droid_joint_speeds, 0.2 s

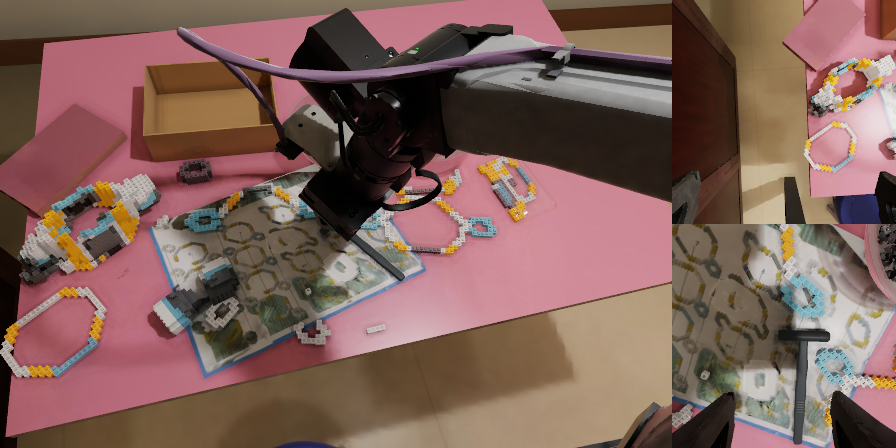R joints 34 106 77 -47 0 -7, 328 -90 104, 21 14 -97, 65 -76 3, 50. L joints 13 74 90 -78 7 11, 277 356 309, 47 -1 -88, 1 -100 2, 90. Camera 60 -6 570, 46 -14 -88, -17 -98 7

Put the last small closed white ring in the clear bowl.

[0.55, 0.05, -0.20, 0.30, 0.05, 0.29, 0.42, 0.00, 0.00, 0.00, 0.00, 0.00, 0.00, 0.00]
